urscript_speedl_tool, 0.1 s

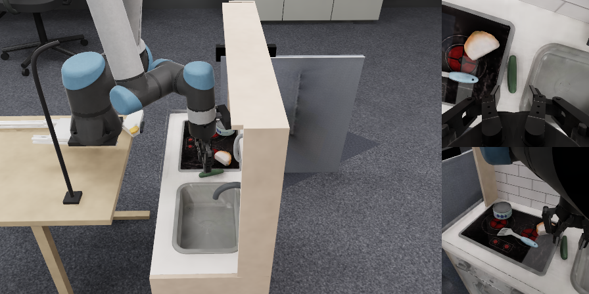R -45 751 907, 3 100 -2, 29 -3 -96, 46. Camera 805, 0 61 79, 100 0 0

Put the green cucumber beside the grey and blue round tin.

speedl(in_tool([0.000, -0.002, 0.032, 0.00, 0.00, 0.00]), a=5)
rq_move(118)
